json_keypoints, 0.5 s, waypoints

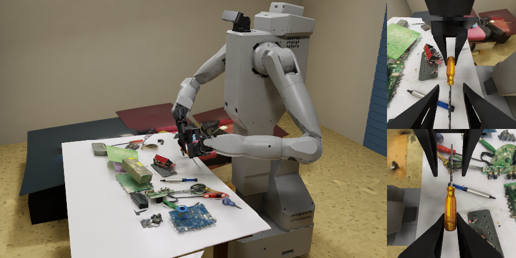R 388 20 120, 1 63 -78, 100 -1 0, 22. L 388 102 147, -1 -84 -54, -100 1 0, 43. Camera 991 1686 888, -33 -88 -34, -93 36 0
{"right": {"points": [387.4, -55.3, 213.7, 367.1, 20.2, 120.3, 409.0, 19.7, 120.1]}, "left": {"points": [389.1, 203.0, 211.1, 356.4, 102.2, 146.6, 419.4, 101.4, 146.7]}}

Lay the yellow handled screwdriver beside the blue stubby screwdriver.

{"right": {"points": [387.2, -55.3, 213.9, 373.6, 20.0, 120.5, 402.0, 19.7, 120.4]}, "left": {"points": [389.8, 161.5, 189.6, 357.5, 60.7, 124.7, 421.3, 60.3, 125.0]}}
